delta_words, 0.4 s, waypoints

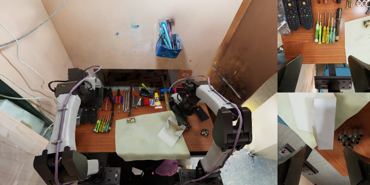R 242 712 376, -35 93 -9, 64 31 70, 73. L -251 587 394, 1 88 48, 100 0 -3, 87. Camera 824, -1 77 64, 100 1 0

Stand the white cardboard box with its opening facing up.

R left 19 down 46 near 1 ccw 1 close 1 L open 1
